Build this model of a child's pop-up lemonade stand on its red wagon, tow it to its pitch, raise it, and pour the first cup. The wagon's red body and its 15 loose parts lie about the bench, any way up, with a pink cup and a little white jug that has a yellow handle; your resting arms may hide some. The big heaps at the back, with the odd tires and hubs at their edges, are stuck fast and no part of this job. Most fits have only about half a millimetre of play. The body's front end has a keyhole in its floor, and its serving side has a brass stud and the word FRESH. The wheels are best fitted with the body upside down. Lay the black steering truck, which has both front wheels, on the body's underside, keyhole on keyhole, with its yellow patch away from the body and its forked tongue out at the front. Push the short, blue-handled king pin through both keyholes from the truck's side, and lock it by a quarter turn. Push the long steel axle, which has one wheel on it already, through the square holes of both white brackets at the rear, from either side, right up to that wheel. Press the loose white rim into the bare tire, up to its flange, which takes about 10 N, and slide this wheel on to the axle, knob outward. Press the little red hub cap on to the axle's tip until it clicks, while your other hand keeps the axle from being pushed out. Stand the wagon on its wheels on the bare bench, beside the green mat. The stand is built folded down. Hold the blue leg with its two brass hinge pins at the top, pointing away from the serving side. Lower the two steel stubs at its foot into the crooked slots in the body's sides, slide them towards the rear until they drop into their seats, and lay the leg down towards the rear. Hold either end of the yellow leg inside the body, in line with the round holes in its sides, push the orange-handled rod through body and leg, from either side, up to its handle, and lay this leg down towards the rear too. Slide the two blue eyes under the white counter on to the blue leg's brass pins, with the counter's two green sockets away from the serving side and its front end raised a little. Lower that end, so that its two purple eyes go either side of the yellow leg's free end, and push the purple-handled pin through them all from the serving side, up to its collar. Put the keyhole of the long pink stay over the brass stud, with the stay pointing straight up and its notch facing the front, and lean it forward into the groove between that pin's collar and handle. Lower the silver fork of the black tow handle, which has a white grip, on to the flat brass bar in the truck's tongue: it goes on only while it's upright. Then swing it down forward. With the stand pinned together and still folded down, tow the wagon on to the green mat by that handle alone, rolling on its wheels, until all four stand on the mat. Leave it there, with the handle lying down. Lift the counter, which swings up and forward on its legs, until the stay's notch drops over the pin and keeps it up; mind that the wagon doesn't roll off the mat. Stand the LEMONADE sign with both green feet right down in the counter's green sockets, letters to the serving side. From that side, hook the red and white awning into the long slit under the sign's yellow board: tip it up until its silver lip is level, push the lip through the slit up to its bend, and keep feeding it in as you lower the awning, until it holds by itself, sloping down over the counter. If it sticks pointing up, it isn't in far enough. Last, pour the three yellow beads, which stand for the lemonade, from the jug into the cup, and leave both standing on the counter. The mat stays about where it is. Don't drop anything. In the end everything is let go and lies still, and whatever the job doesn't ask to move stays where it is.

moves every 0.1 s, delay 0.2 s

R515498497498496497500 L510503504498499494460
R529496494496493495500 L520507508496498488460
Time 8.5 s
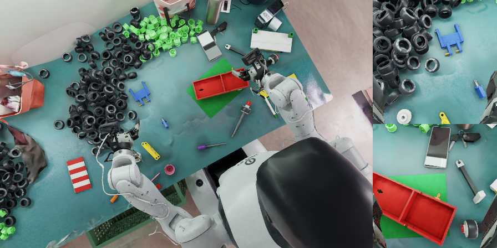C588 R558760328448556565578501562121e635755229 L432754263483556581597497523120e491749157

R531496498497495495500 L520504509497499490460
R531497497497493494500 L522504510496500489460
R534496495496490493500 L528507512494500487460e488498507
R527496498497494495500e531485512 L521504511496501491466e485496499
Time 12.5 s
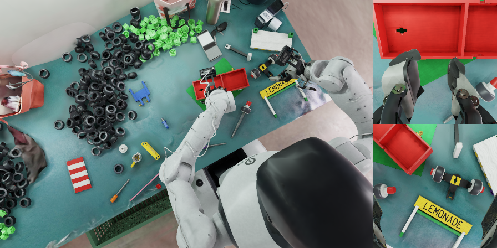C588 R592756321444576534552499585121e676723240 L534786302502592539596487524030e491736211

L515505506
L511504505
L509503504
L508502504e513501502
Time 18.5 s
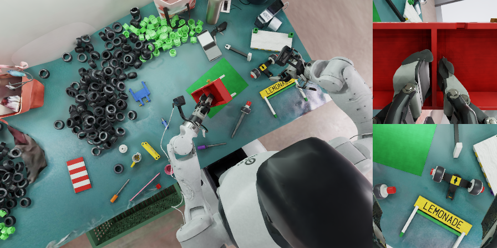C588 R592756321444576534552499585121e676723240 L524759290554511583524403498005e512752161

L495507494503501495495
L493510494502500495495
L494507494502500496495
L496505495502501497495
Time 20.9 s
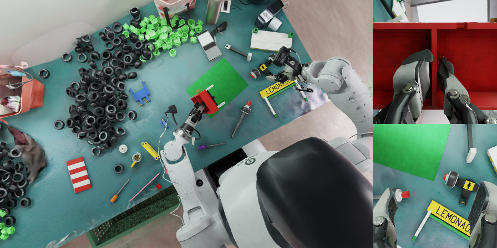C588 R584754316437573527550512586077e675724242 L519767284555499583511401492005e511752158

R473491484492497509474
R474490484492498508489
R472488483491498508500
R473487483492497508500
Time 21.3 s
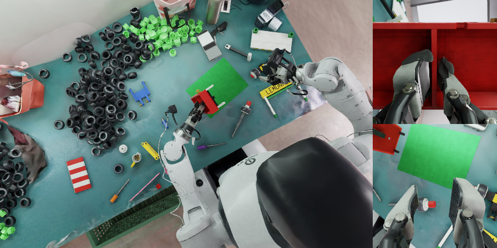C588 R574751310427566516546529584036e674725245 L519767284555499583511401492005e511752158

R475485483492497508500
R474484481491496508500
R474484482491496508500
R472480478489496508500e485512511
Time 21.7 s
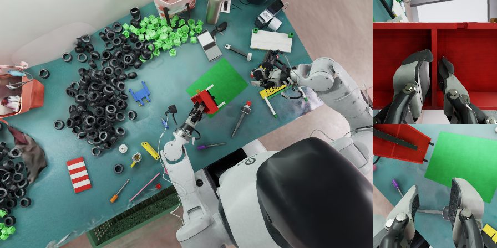C588 R563745302419559504538546581035e670727249 L519767284555499583511401492005e511752158

R468475473486495509500
R468471469485493510500
R470471469485493508500
R473473470485493507500
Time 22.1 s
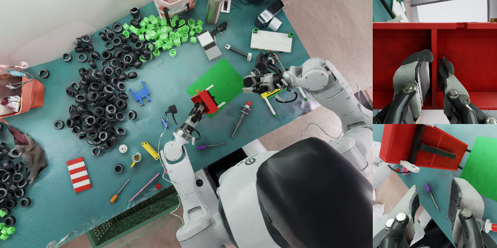C588 R551736291413547488525565571035e664731254 L519767284555499583511401492005e511752158

R476474469485492506500
R480478471484492505500
R482479472485492504500
R489487482491495502500e493499509
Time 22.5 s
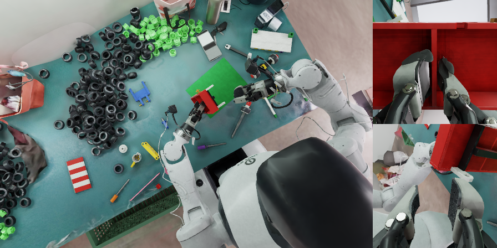C588 R541726278412535469513582555035e657735259 L519767284555499583511401492005e511752158

R491486481490495501500e495497510
R491484476486493500500
R491481473484491500500
R492481474484491499500
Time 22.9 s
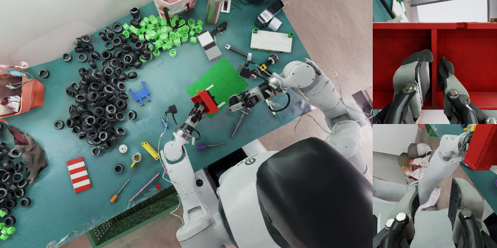C588 R536719269414526456507592540035e652737263 L519767284555499583511401492005e511752158

R494482477484492498500
R497482478484492497500e489500509
R498483481484492496500e491498509
R499485484485493494500
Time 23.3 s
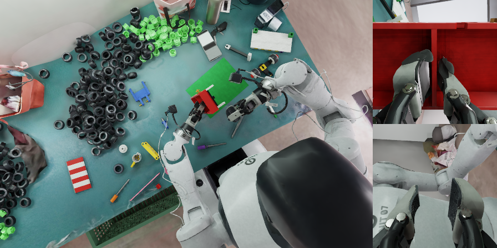C588 R534713260420517442507598519035e646739265 L519767284555499583511401492005e511752158

R500485486484494493500
R500485487484494493500
R500486491485495493500e496495509
R500487494485495492500e499492511
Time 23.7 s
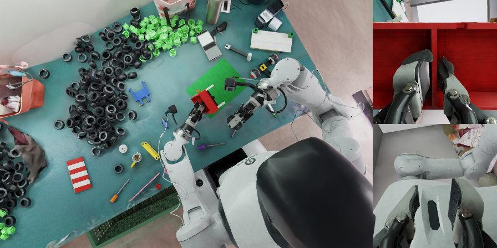C588 R535706252429508430517598493035e642739268 L519767284555499583511401492005e511752158

R500491497486496489500
R500491499486497489500
R499491502486498490500
R498492505486499490500e514477517
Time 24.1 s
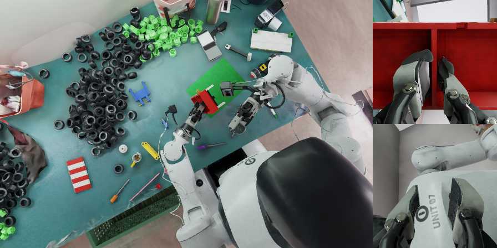C588 R535701250434501425533590473035e641736271 L519767284555499583511401492005e511752158

R497498508488500487500e520470521
R496502511489501485500
R495504513489503485500
R494506514490504486500
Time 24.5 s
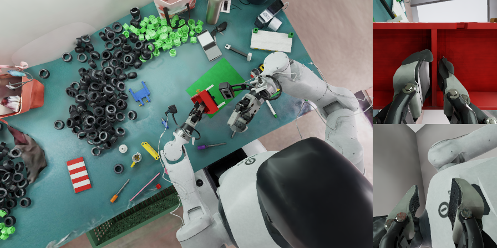C588 R534699253433497426547576455035e645729276 L519767284555499583511401492005e511752158

R494509517491504485500
R494512519491505484500e511471512
R494516522493506484500
R495519523495507484500
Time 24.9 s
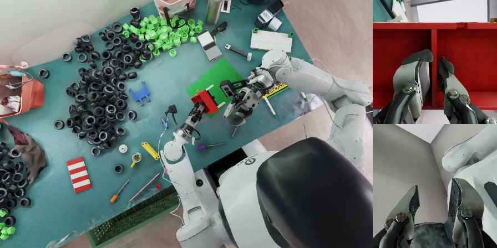C588 R532701259429500430557558442035e649721280 L519767284555499583511401492005e511752158

R496522524496508484500
R498525525497508484500
R500527525499508484500e506477506
R502527525501507484500e506478506
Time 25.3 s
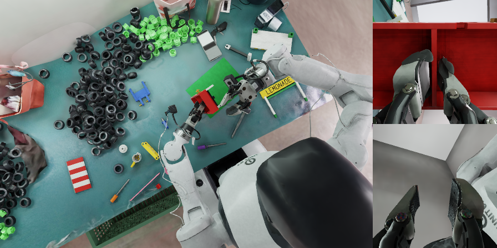C588 R530711270422513438562536430035e653712283 L519767284555499583511401492005e511752158

R502518518501505490500
R503518517501505491500
R505525520502506488500
R504521518502505489500
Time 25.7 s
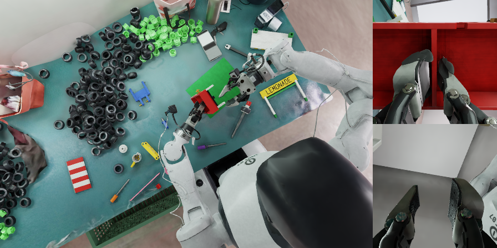C588 R531721278421528445561525425035e654706285 L519767284555499583511401492005e511752158

R504522515502504491500e501489503
R506528514503504492500e501490502
R507532516503504491500
R504519510502502495500
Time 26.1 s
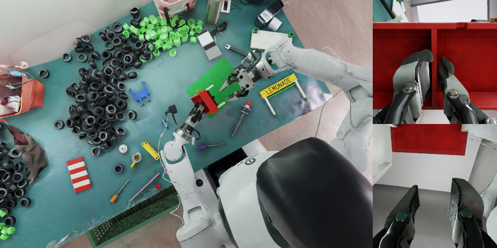C588 R533732285423541452559519422035e655703285 L519767284555499583511401492005e511752158

R502521507502502496500
R502529507502502495500
R503535507501502494500
R502524505501502496500e496497503
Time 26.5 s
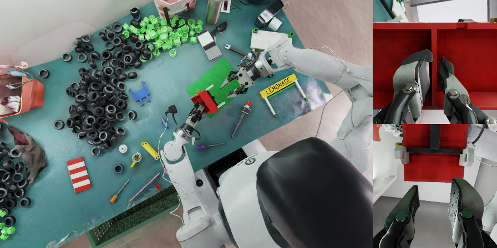C588 R535742290425549456558517420035e654703285 L519767284555499583511401492005e511752158

R499519502500501497500e496496504
R498517502501500497500
R498516502
R498514501500501499500
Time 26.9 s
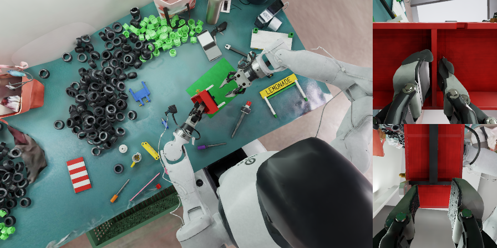C588 R535752291427553458557515419035e653703286 L519767284555499583511401492005e511752158

R498513500
R499510499500500499500e497495503
R499508499e497493504
R499507501501500499500
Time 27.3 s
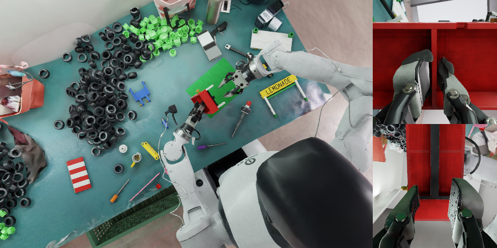C588 R535757292427554459556514418035e651704287 L519767284555499583511401492005e511752158

R499506501
R499506501501500499500
R499505500
R499504499
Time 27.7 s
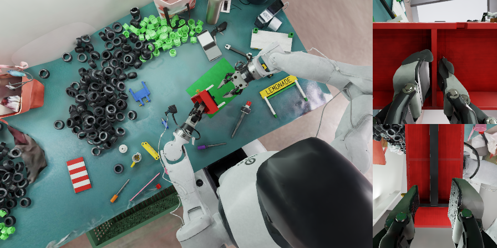C588 R534759292427555460556514418035e651703288 L519767284555499583511401492005e511752158

R499502499e498496502
Re499495502
hold
hold
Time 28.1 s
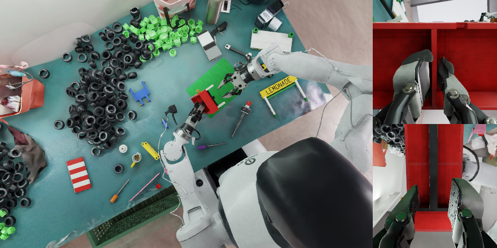C588 R535760292428556460556514418035e650703288 L519767284555499583511401492005e511752158

hold
hold
hold
hold
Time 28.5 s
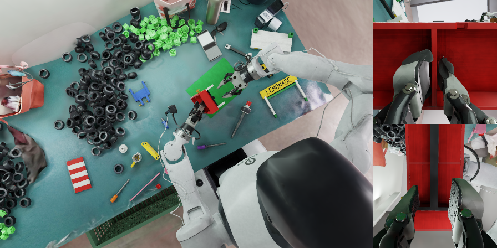C588 R534760292428556460556514419035e650702288 L519767284555499583511401492005e511752158

hold
R491507497
R483513494500501499500
R483515491
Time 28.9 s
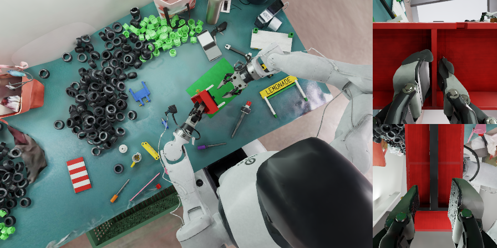C588 R533760292427556460556515418035e649703289 L519767284555499583511401492005e511752158

R489511493
R492510494
R493509495
R494509495e492498504
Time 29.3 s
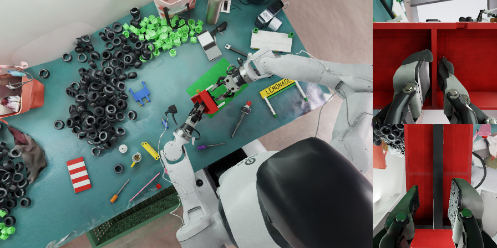C588 R527764290427556461555514418035e644704290 L519767284555499583511401492005e511752158

R495508496e493496504
R496505497
R497502498
R497503498
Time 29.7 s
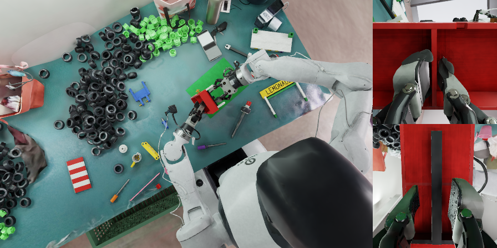C588 R524767288428556460556514418035e642705291 L519767284555499583511401492005e511752158

R496504498
R496505497
R499505498500500499465
R501504499500500499465
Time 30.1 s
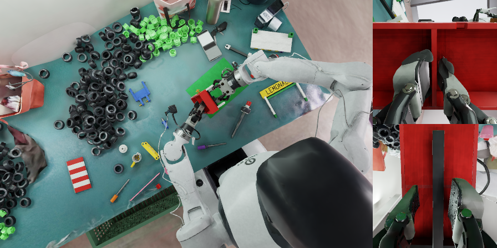C588 R522768287427556460556514418035e640705292 L519767284555499583511401492005e511752158

R501502500500500500479
R500501502500500500488
R500502502500500500488
R500501502501500500488
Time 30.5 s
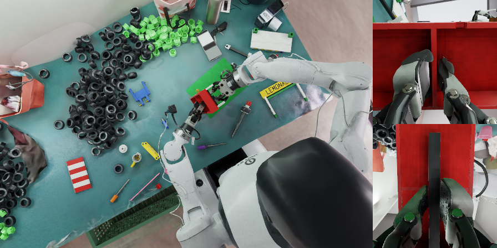C588 R523768286428556460556513418013e640705292 L519767285555499583511401492005e511752159

R501501501
hold
hold
hold
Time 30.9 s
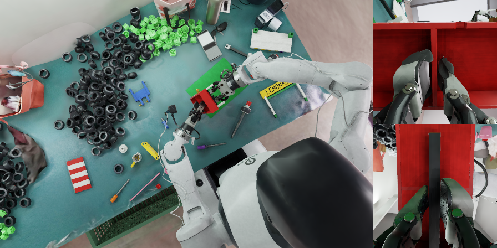C588 R522768286428556460556514418013e640705292 L518767285555499583511401492005e511752159

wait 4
L501500500500501500514
L501500500500501500512
L500500501500500500509
hold
hold
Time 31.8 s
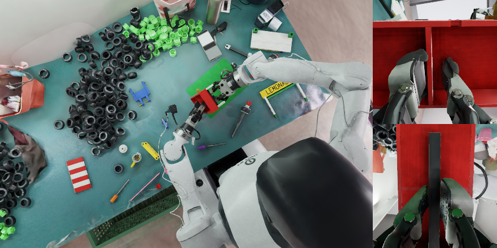C588 R523769287428557460556514419013e640705292 L519766284556499583511401491017e511752158

hold
L493501491
L488501483
L489502485
L491502488
L492502488
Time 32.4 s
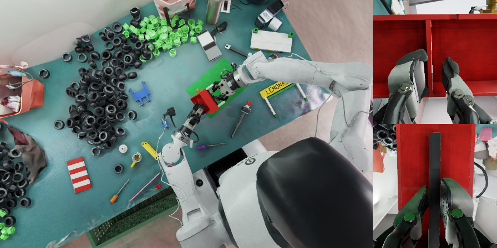C588 R523769287428557460556514418013e640705292 L516766280556499583510401491017e510751155

L491503489
L493502491
L494501492
L494502493
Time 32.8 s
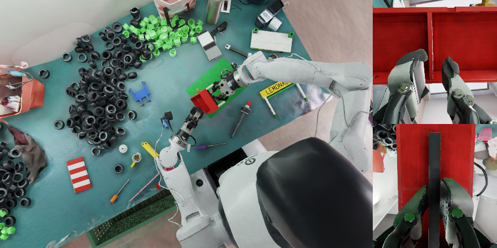C588 R523769287428557460556514418013e640705292 L514766276556499583510401491017e509751153

L494502493
L495502493
L496502494
L497502496
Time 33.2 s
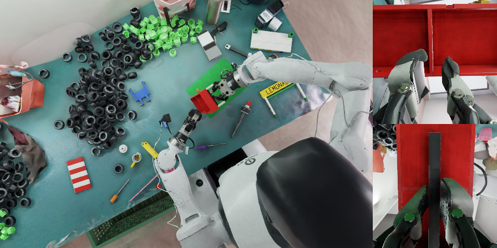C588 R523769287428557460556514418013e640705292 L512766274556499583510401491017e509750151

L498501498
L498501499
L498501499
L499502499
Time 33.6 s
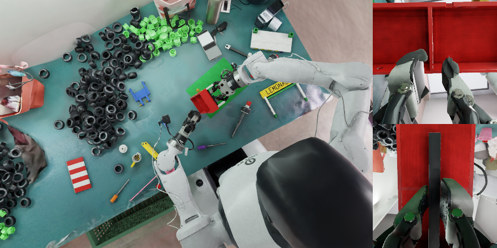C588 R523769287428557460556514418013e640705292 L512766273556499583511401491017e509750150

L499502499
L499501499
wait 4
L487498494499499506533
L473496487499497512533
L472495487499497512522
